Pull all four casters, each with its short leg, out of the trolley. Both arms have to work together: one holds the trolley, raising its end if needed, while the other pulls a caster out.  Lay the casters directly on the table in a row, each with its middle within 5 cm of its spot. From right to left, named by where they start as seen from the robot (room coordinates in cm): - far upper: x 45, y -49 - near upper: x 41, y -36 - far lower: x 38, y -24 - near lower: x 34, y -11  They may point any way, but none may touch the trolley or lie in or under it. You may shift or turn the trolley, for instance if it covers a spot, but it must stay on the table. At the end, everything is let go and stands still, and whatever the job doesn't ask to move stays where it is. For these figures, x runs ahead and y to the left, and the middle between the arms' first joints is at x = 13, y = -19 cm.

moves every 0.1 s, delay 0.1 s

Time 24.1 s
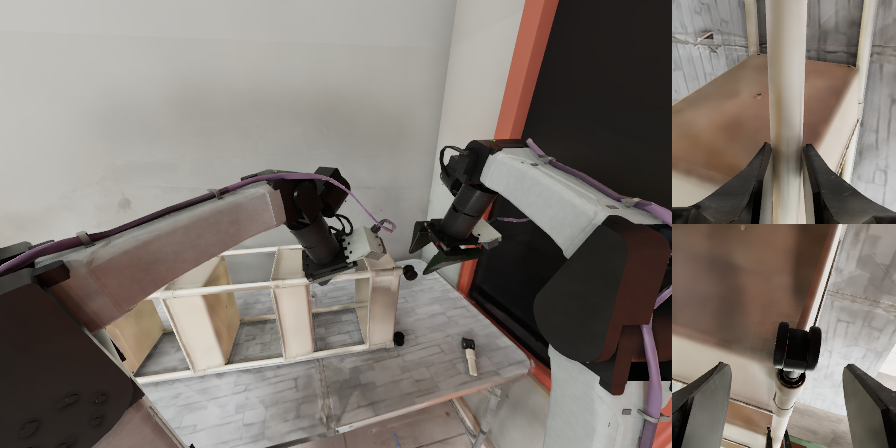C523 R542570354485595527518529406060 L489575347528587542512540409015

R495485498505505503500
R495486497505503502500
R495486497505502502500
R496487497505502502500
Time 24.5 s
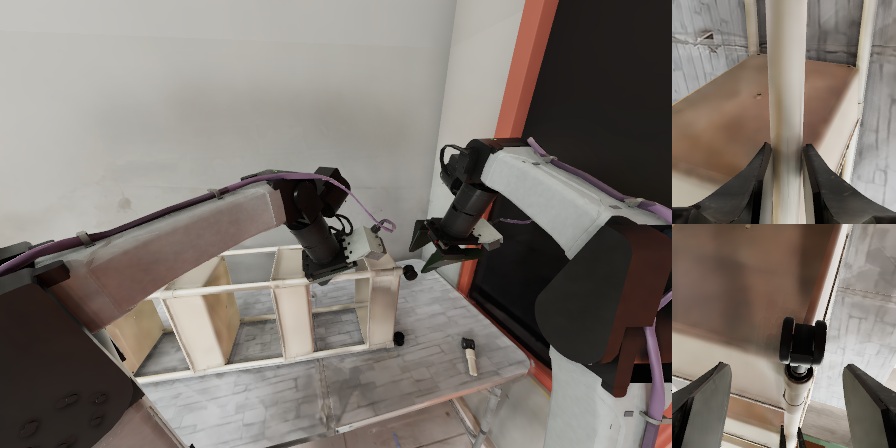C523 R542569354485595527515530406060 L489575347528587542512540409015

R496492498504501501500
R498498500
R498503503
R500504505
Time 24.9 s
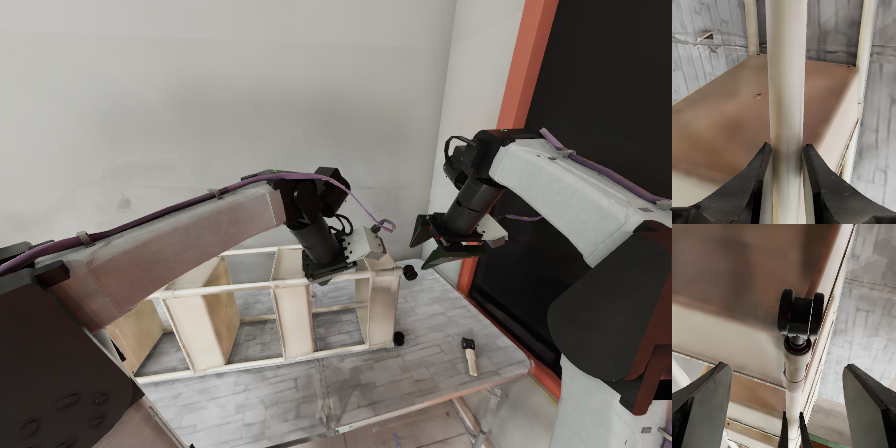C523 R541565352484594531513533407060 L489575347528587542512540409015

R500504505
R500503504
R500503503
R500503502
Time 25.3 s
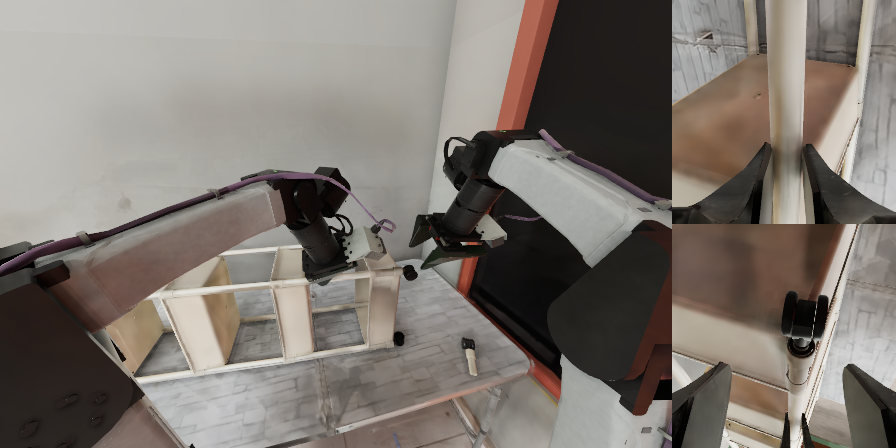C523 R541565353484594532513534407060 L489575347528587542512540409015

R500503502
R500503501
R500502501
R495513500494499499500
R491523499489500499500
